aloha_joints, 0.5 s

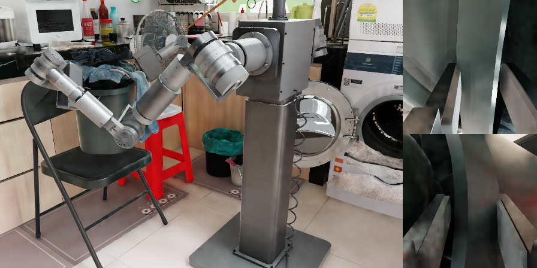R joints 162 -104 -113 -52 45 66 44, 642 139 758, 46 73 -50, 7 -59 -80, 24. L joints -131 -79 61 -96 -70 117 -45, 556 421 761, 38 -85 -37, 19 -32 93, 22. Camera -548 1217 1064, 55 -76 -34, -81 -59 0
[-2.292, -1.379, 1.066, -1.684, -1.221, 2.040, -0.782, 0.27, 2.829, -1.818, -1.973, -0.901, 0.787, 1.158, 0.767, 0.29]

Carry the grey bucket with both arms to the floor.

[-2.261, -1.373, 1.012, -1.756, -1.278, 2.099, -0.826, 0.19, 2.781, -1.821, -1.998, -1.030, 0.740, 1.210, 0.849, 0.22]
